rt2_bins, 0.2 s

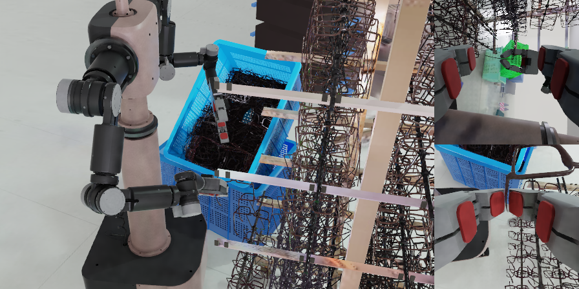R 313 -136 668, 16 69 -70, 99 -14 8, 9. L 319 144 761, 25 -94 -22, -6 -24 97, 106. Camera 448 -1503 1821, -8 82 -56, 100 10 0

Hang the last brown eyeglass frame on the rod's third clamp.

0 130 120 127 126 130 125 233 128 128 128 128 128 128 1
